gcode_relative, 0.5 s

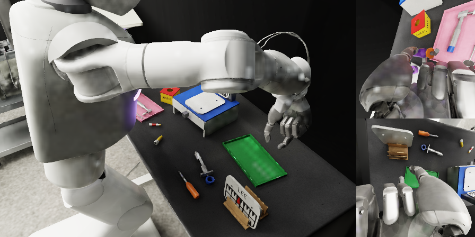R 453 -396 203, -64 -11 -76, -63 63 45, 31, tips -50 -74 197, -48 -114 197, -30 -74 98, -9 -79 96, 11 -86 85. L 317 327 95, 65 -59 -48, -36 32 -88, 21, tips -48 80 195, -49 112 197, -25 80 101, -5 81 94, 14 86 83. Camera -126 -782 819, 40 66 -63, 86 -52 0

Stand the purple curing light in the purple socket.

T1 G91 G1 X0.0 Y0.0 Z0.0 A0.0 B0.0 C0.0 S31.3
T2 G91 G1 X-6.2 Y32.5 Z11.0 A-23.7 B25.7 C33.5 S0.0
